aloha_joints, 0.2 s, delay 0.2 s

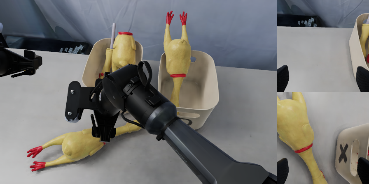R joints 47 126 -120 6 61 -54, 362 120 171, 27 37 -89, 94 11 33, 95. L joints 7 87 -71 -12 32 15, 432 331 271, 77 0 -64, 0 -100 0, 88. Camera 71 -16 651, 61 8 -79, 12 -99 0
[0.120, 1.515, -1.234, -0.215, 0.551, 0.259, 0.89, 0.818, 2.203, -2.088, 0.112, 1.065, -0.945, 0.95]

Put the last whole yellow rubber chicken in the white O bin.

[0.120, 1.515, -1.234, -0.215, 0.551, 0.259, 0.90, 0.862, 2.219, -2.048, 0.171, 1.071, -1.101, 0.96]
